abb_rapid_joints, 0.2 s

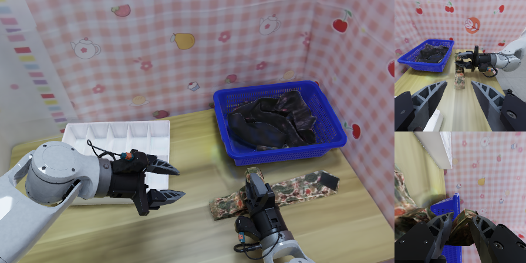R joints -107 -56 61 -110 -55 34 -20, 446 -196 118, 100 -2 0, 0 -8 100, 29. L joints 22 -42 -13 -90 -49 15 -53, 436 -2 202, -1 -86 -52, -100 1 -1, 49. Camera 96 47 800, 61 -17 -78, -27 -96 0
T_ROB_R: MoveAbsJ [-106.7,-55.7,61.4,-110.3,-54.6,34.0,-19.6], vmax, fine, tool0;
T_ROB_R: g_MoveTo 29.4;
T_ROB_L: MoveAbsJ [22.1,-41.5,-13.1,-90.0,-49.4,15.0,-52.6], vmax, fine, tool0;
T_ROB_L: g_MoveTo 49.4;

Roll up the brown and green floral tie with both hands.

T_ROB_R: MoveAbsJ [-99.8,-47.8,51.3,-109.2,-77.7,45.8,-3.7], vmax, fine, tool0;
T_ROB_R: g_MoveTo 28.6;
T_ROB_L: MoveAbsJ [29.4,-38.6,-16.2,-84.8,-52.2,3.0,-56.8], vmax, fine, tool0;
T_ROB_L: g_MoveTo 50.4;
